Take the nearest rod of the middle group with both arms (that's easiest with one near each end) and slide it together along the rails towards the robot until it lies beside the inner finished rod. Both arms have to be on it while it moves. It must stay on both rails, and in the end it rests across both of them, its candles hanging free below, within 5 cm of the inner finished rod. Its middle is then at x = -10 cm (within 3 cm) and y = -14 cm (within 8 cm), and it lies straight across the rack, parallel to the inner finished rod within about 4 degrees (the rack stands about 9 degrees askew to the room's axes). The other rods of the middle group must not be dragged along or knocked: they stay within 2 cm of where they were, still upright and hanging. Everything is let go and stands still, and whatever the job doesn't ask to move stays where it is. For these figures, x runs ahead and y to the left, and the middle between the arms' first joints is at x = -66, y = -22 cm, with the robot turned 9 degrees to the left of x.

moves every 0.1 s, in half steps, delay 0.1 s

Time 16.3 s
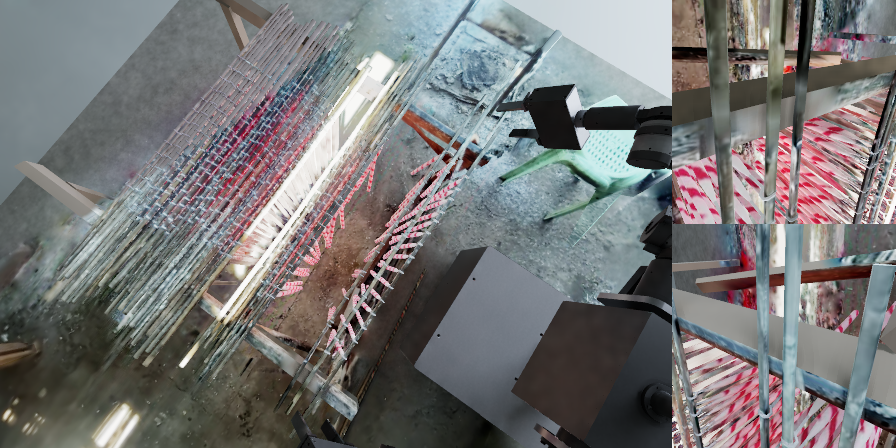C582 R617698347449578536564562455085e710612288 L491693165449579534435439544086e529697120

hold
hold
hold
hold
hold
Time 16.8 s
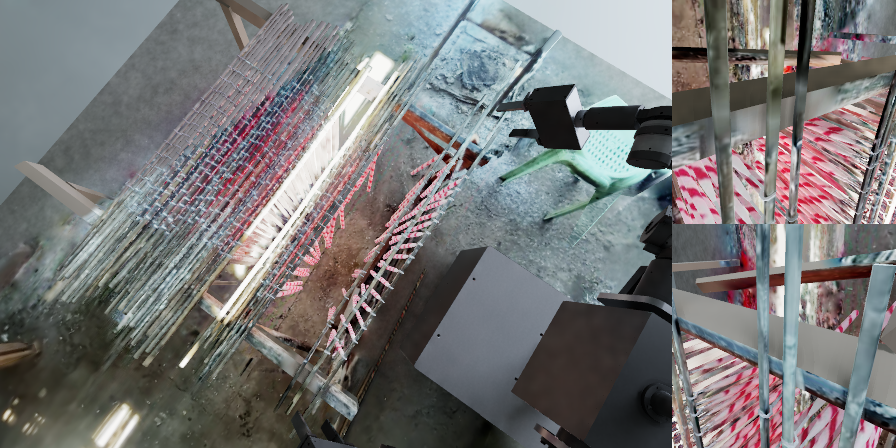C582 R617698347449578536564562455085e710612288 L491693165449579534435439544086e529697120

hold
hold
hold
hold
hold
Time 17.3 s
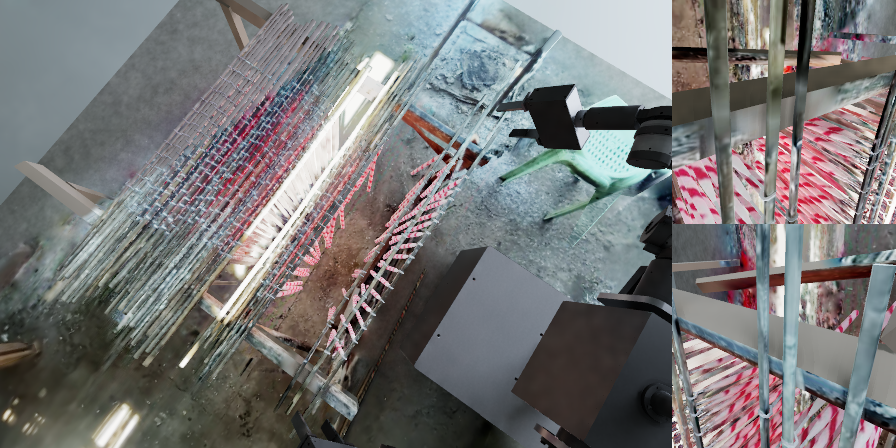C582 R617698347449578536564562455085e710612288 L491693165449579534435439544086e529697120

done
